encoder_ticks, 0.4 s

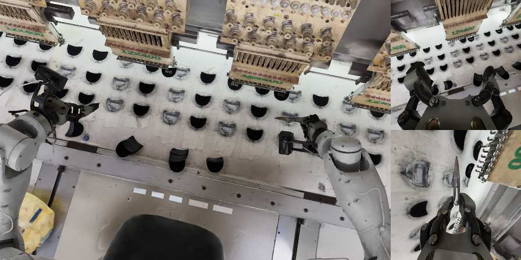R joints -6 -31 -4 -79 -94 -32 -3, 584 -313 75, 58 32 -75, 71 26 65, 13. L joints 80 -51 -111 -125 36 -4 -73, 464 346 265, 80 -22 -56, -27 -96 -1, 120. Camera 180 -44 1194, 26 6 -96, 21 -98 0
1979,1698,2003,1151,977,1683,2015,13,2963,1470,790,630,2459,2004,1212,120

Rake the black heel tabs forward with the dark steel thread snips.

1973,1637,1974,1238,845,1812,1973,0,2963,1470,790,630,2459,2004,1212,120
